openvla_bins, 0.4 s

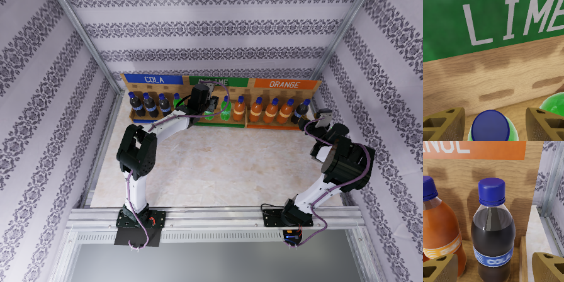R 460 -116 879, -13 -78 61, 99 -12 6, 58. L -10 -211 898, 29 -50 82, 95 28 -16, 48. Camera 848, -1 -49 -87

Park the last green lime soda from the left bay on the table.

128 128 128 128 128 128 157 109 153 99 128 125 121 128
